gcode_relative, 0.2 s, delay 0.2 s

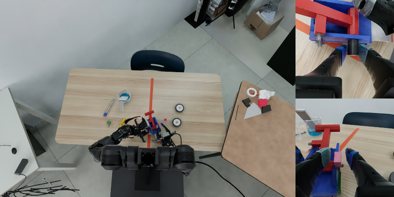R 226 -71 86, 93 37 4, 37 -93 -4, 24. L 198 4 60, 18 -70 -69, -91 -39 16, 17. Camera -41 -6 1324, 35 1 -94, 2 -100 -1

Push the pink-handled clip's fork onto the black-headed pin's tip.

T1 G91 G1 X-14.1 Y-6.1 Z-0.9 A0.1 B-0.1 C0.0 S24.2
T2 G91 G1 X0.0 Y0.0 Z0.0 A0.0 B0.0 C0.0 S0.0
